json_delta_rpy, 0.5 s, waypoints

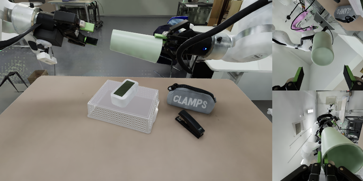R 486 -63 336, -2 99 14, -1 14 -99, 4. L 485 135 338, 1 -98 -21, 70 16 -70, 83. Camera 20 10 484, 78 -1 -62, 0 -100 2

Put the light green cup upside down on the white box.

{"right": {"position": {"x": 0.0, "y": 0.1, "z": 0.1}, "grip": 0.00}, "left": {"position": {"x": -1.3, "y": -69.8, "z": -15.0}, "rotation": {"roll": 0.0, "pitch": -0.4, "yaw": -0.6}}}
